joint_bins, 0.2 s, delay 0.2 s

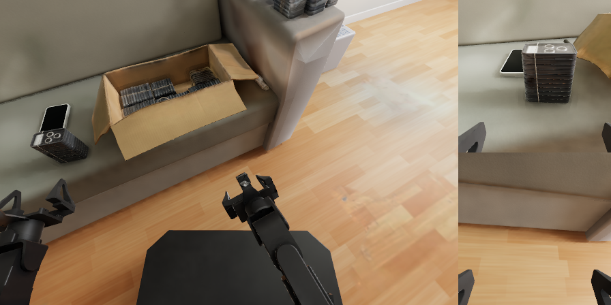R joints 20 0 26 -105 18 1 32, 405 -12 -10, 77 29 -57, 44 -88 15, 99. L joints -33 -19 33 100 30 -10 3, 366 499 78, 95 29 -13, 30 -96 -1, 99. Torso joints 240. Base. Camera 219 27 520, 50 1 -87, 0 -100 0

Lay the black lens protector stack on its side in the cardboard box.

128 128 128 128 128 128 128 254 134 126 126 123 127 127 128 253 128 128 128 128
